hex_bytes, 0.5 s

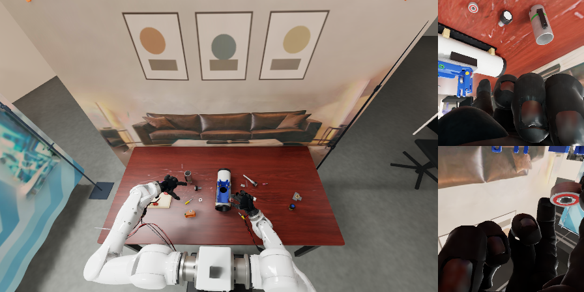R 58 1052 444, -83 48 30, 9 64 -76, 23, tips -51 -137 167, -24 -165 159, -30 -151 102, -14 -149 95, -3 -130 70. L -268 1037 494, 39 91 -16, 38 0 93, 74, tips -60 111 204, -35 197 198, -1 133 118, 2 131 100, 14 126 83. Camera 1282, -1 77 63, 100 2 0

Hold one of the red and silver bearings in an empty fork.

55259397194A589527D8E80080080080080080080080080080080080080080080080080080080080080031A800800800800800800800800800800800800800800800
